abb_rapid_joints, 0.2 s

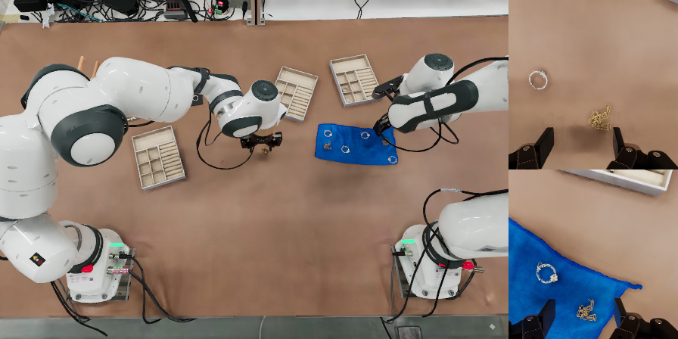R joints -4 5 12 -153 -4 158 -13, 406 -457 53, -2 -2 -100, 43 -90 1, 68. L joints -41 37 -17 -106 17 140 -71, 347 -3 29, -1 2 -100, 5 -100 -2, 68. Camera -113 14 1035, 35 1 -93, -1 -100 -1
T_ROB_R: MoveAbsJ [-3.7,5.2,12.4,-153.3,-4.3,158.1,-12.9], vmax, fine, tool0;
T_ROB_R: g_MoveTo 68.3;
T_ROB_L: MoveAbsJ [-41.2,37.5,-16.7,-105.9,17.4,139.8,-70.6], vmax, fine, tool0;
T_ROB_L: g_MoveTo 67.7;

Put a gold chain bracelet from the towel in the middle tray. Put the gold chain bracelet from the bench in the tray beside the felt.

T_ROB_R: MoveAbsJ [-5.5,4.5,12.6,-159.4,-2.4,164.2,-18.3], vmax, fine, tool0;
T_ROB_R: g_MoveTo 68.0;
T_ROB_L: MoveAbsJ [-42.5,41.2,-15.8,-102.2,18.3,140.7,-71.5], vmax, fine, tool0;
T_ROB_L: g_MoveTo 68.0;
